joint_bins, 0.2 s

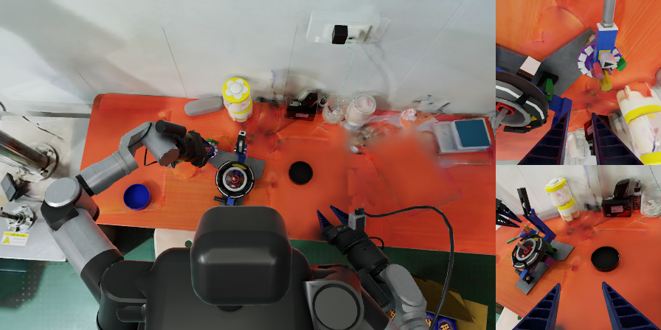R joints 66 -54 -16 -139 28 -17 -4, 226 -279 214, 82 42 -39, 32 -90 -29, 50. L joints -64 58 -62 -95 82 52 -68, 454 90 144, 23 -39 -89, 93 34 9, 29. Camera 41 -34 1244, 31 0 -95, -1 -100 0

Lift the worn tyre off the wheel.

128 128 128 128 128 128 128 124 120 123 124 121 121 136 125 74
